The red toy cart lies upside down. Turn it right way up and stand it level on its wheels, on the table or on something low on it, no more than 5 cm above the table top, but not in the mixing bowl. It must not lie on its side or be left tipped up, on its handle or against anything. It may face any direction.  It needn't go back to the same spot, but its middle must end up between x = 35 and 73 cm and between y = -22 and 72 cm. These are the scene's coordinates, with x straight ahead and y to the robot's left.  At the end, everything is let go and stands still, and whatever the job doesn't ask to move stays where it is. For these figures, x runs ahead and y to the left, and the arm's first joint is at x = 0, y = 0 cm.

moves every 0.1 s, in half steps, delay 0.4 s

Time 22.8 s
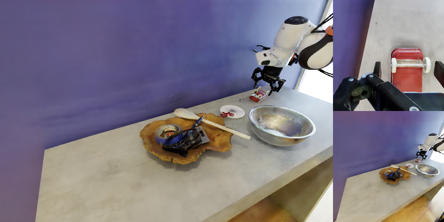C531 R615604454501595531563524426075e657462370

hold
hold
hold
R500500500498500499460
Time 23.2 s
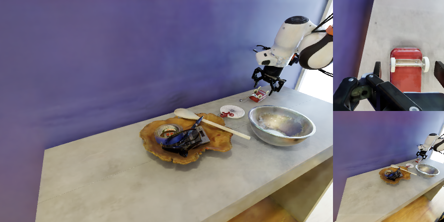C531 R615604454501595531563523426075e657461370

R498500499498500499460
R498500499498500499460
R500500500498500499460
R502500501498500499460
R502500501498500499460
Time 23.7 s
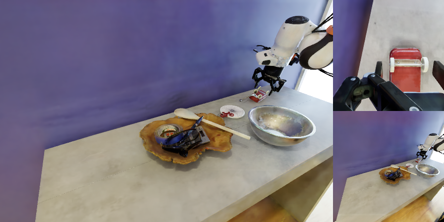C531 R615604454501595531563523426061e657461370

R502500501499500497460
R502500501499500497460
hold
hold
